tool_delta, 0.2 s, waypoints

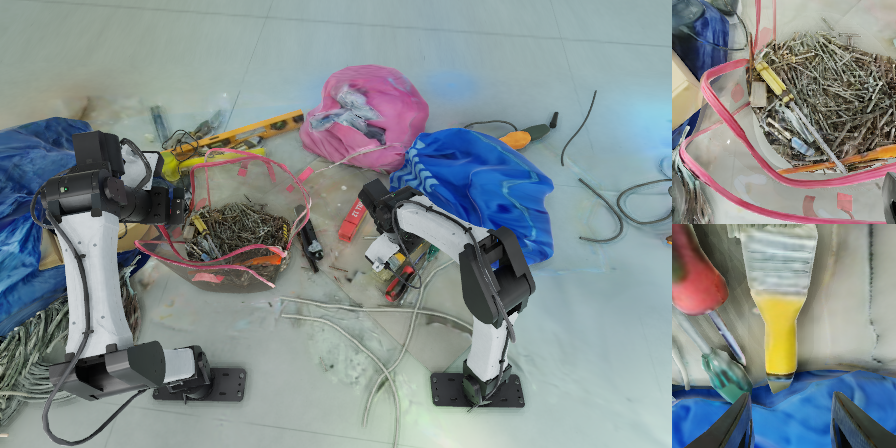R 176 879 487, 31 92 25, -67 2 74, 41. L -349 649 434, 1 87 49, 100 -1 -2, 98. Camera 956, 0 85 52, 100 0 0

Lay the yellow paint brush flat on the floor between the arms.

R500499506500500500499
